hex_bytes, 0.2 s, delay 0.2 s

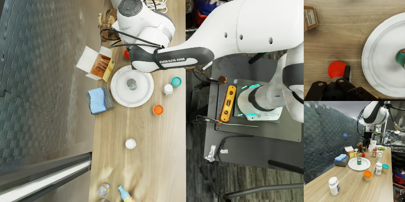R -76 799 335, -3 100 -3, -2 -3 -100, 76. Camera 932, -1 99 17, 100 1 0

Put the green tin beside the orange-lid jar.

7B58DB83C7FC801808149
